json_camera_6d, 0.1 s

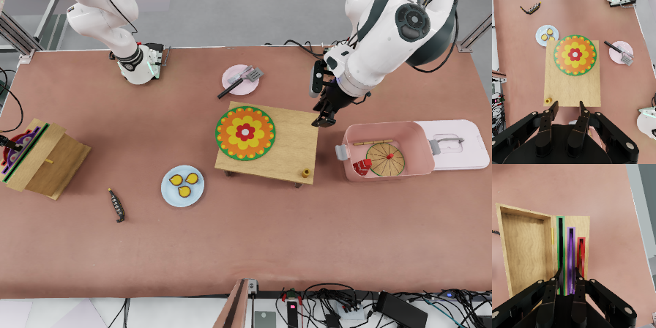R -837 -64 891, 5 33 94, -93 -33 16, 31. L 216 -146 754, -22 29 93, 18 -93 33, 50. Camera 1046, -2 -34 -94
{"right": {"position": [-0.837, -0.064, 0.891], "rotation": [-0.366, 0.884, -0.291, -0.930, -0.331, 0.163], "gripper": 0.031}, "left": {"position": [0.216, -0.146, 0.754], "rotation": [-0.959, -0.240, -0.149, 0.181, -0.927, 0.327], "gripper": 0.050}}

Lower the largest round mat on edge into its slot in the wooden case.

{"right": {"position": [-0.819, -0.095, 0.823], "rotation": [-0.372, 0.878, -0.302, -0.924, -0.317, 0.215], "gripper": 0.040}, "left": {"position": [0.216, -0.146, 0.754], "rotation": [-0.959, -0.240, -0.148, 0.181, -0.927, 0.328], "gripper": 0.050}}
